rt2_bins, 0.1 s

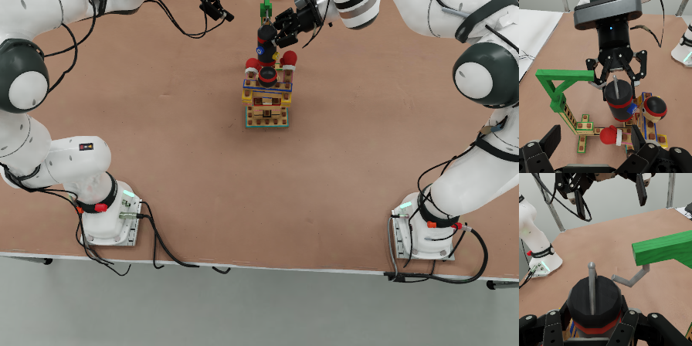R 452 15 309, -15 86 -48, 98 5 -21, 61. L 488 116 387, 4 -71 -71, -100 -7 1, 89. Camera -307 -3 1138, 36 2 -93, 5 -100 -1

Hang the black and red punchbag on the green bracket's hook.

0 128 128 128 128 128 128 196 128 128 128 128 128 128 1
